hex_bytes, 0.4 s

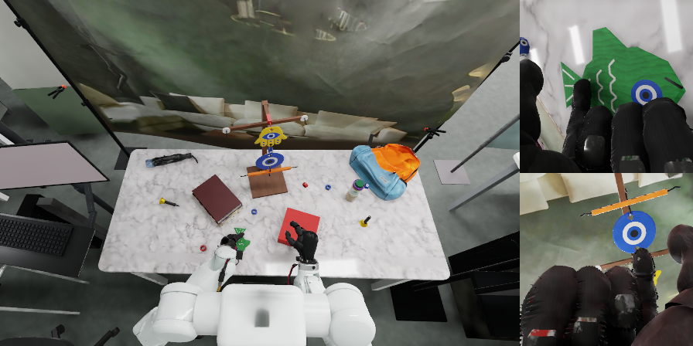R 107 1070 347, -72 31 62, -44 49 -76, 23, tips -22 -149 180, -17 -171 174, -14 -128 91, -2 -131 77, 6 -133 70. L -107 1253 365, 70 26 67, -41 91 8, 36, tips -39 140 197, -20 176 195, -29 126 96, -17 127 82, -2 122 75. Camera 1291, -1 87 49, 100 1 0

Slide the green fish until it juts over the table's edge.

800800800800800800B958008008008008008008008008008008008008008008009817DB6A08057F9805977800800800800800800800800800800800800800800800
